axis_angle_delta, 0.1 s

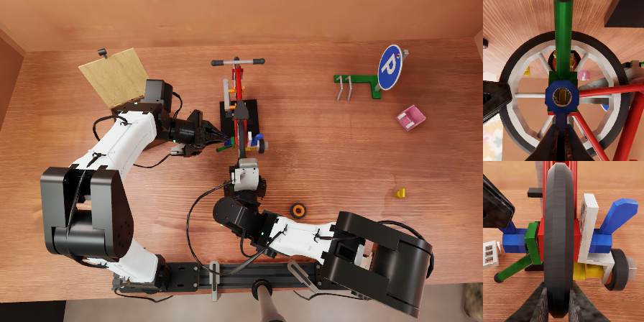R 282 32 110, 96 6 -26, 5 -100 -4, 15. L 337 82 140, 3 -86 -51, 100 3 1, 6. Camera 60 23 786, 32 2 -95, -1 -100 -2

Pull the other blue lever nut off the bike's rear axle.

right position: 0.0 0.0 0.0; gripper: 0.8
left position: 0.4 1.9 0.0; rotation: -0.76 -0.14 0.64 0.7; gripper: 0.0
